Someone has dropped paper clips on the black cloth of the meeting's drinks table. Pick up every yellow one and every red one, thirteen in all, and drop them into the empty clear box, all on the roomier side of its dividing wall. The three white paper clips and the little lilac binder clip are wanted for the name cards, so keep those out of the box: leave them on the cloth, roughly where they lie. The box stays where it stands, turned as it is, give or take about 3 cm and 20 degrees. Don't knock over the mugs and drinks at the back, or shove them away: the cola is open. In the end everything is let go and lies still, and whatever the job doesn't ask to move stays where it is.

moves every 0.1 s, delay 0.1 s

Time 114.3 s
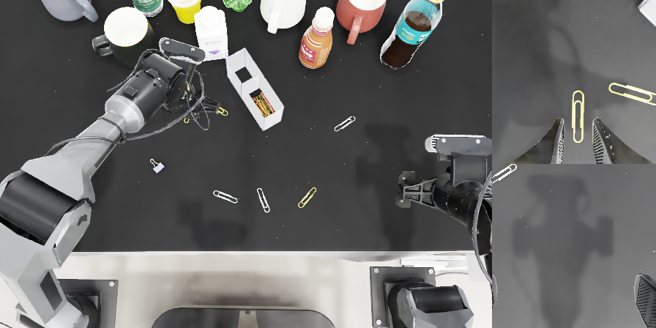C576 R577690291500590544600501497098 L472717332506598519597499474019

hold
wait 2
L500508500500501500500
L501516500
L501519500
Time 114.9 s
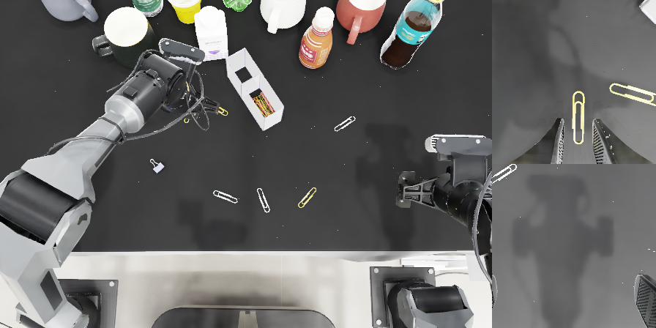C576 R577690291500590544600501497098 L472719332506598519596499474019

L501518500
L501515501
L500513501
L500509501501500500495
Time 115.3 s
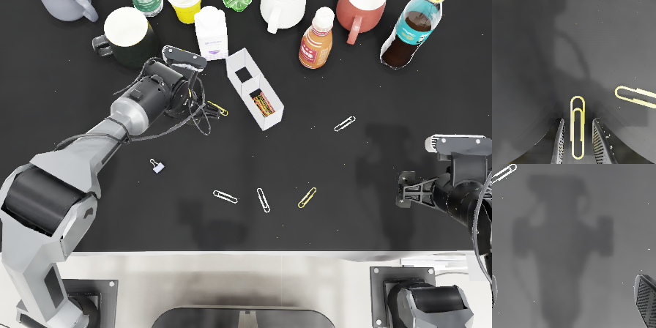C576 R577690291500590544600501497098 L472725331507598519596499473019

L499508500500500501495
L498508498
L498508497
L498508497
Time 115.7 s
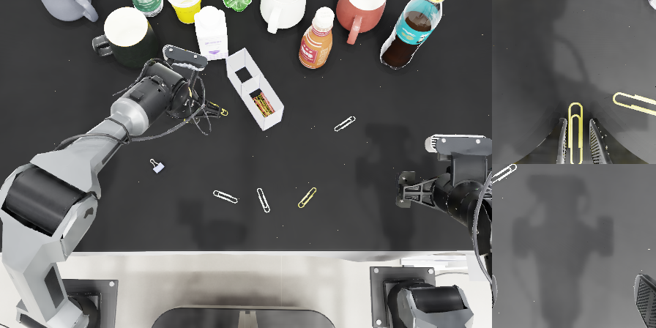C576 R577690291500590544600501497098 L473725332508598521596498473015

L497508497
L497508497499500501492
L497508497499500501492
L498502497499499501500
L499495496499497501500
